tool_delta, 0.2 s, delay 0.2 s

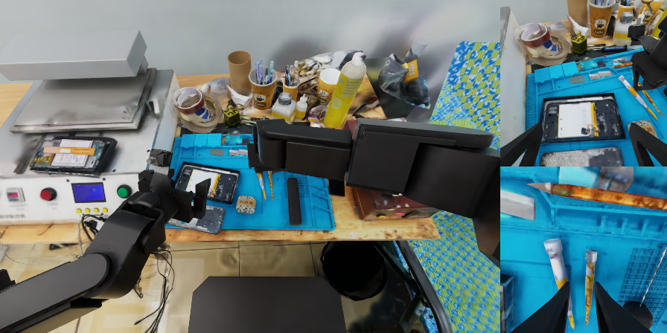R 28 536 306, -1 100 4, 100 1 7, 26. L -147 417 222, 24 52 82, 96 0 -29, 85. Base. Camera 561, -3 86 51, 100 4 0

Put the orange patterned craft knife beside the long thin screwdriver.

R518502477507504452516 L500500500500500500502 B500500500
